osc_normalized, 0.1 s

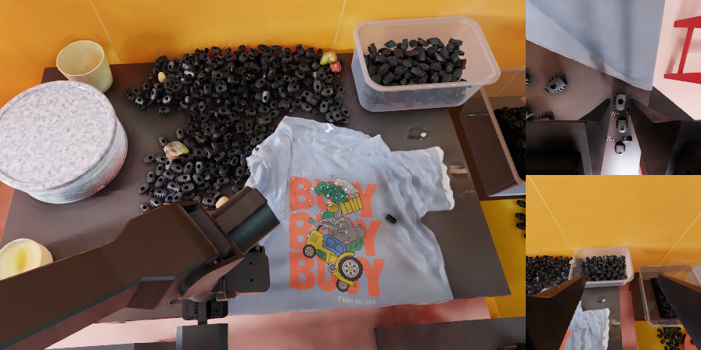R 355 -314 295, 78 0 -62, -2 -100 -2, 86. L 138 129 19, 0 0 -100, -100 0 0, 21. Camera 65 55 564, 42 -3 -91, -6 -100 0

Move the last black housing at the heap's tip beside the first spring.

[0.000, 0.000, 0.000, 0.000, 0.000, 0.000, -1.00, 0.007, 0.052, 0.056, 0.000, 0.000, 0.000, 0.42]
